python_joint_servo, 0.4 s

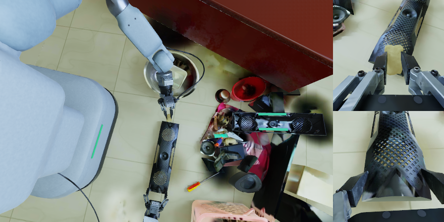R joints -40 57 -18 42 10 35 -63, 363 -165 52, -3 80 -60, 100 6 3, 84. L joints 55 -28 25 -84 -35 -9 33, 338 195 140, 28 -73 -62, -90 -42 10, 20. Camera 357 65 1002, -5 19 -98, 97 23 0
right.servo_j([-0.707, 0.997, -0.321, 0.729, 0.169, 0.617, -1.091])
right.gripper.move(0.084)
left.servo_j([0.957, -0.496, 0.429, -1.461, -0.612, -0.150, 0.582])
left.gripper.move(0.020)

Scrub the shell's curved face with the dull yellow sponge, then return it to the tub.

right.servo_j([-0.725, 1.000, -0.297, 0.723, 0.142, 0.599, -1.100])
right.gripper.move(0.082)
left.servo_j([0.731, -0.720, 0.505, -1.175, -0.378, -0.354, 0.877])
left.gripper.move(0.004)
